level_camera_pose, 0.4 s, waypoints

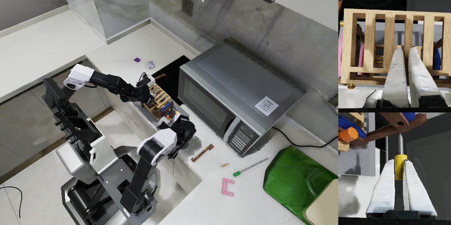R 43 853 513, -7 28 96, 45 -85 28, 15. L -81 804 603, 57 64 51, 66 1 -75, 8. Camera 989, 0 85 53, 100 0 0
R511713378493528596545415528015 L480701401557564551566501425008

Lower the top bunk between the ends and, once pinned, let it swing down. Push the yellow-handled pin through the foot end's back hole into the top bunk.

R511713378493528596545415528000 L480704401557564551566501425000
